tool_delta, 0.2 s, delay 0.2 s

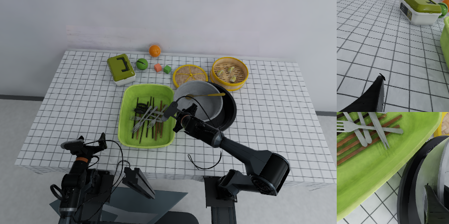R 71 744 386, -7 78 63, 60 -47 65, 8. L -339 790 292, -1 37 93, 98 -19 9, 100. Camera 908, 1 88 47, 100 -1 0

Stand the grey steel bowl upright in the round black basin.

R441517582492488515492
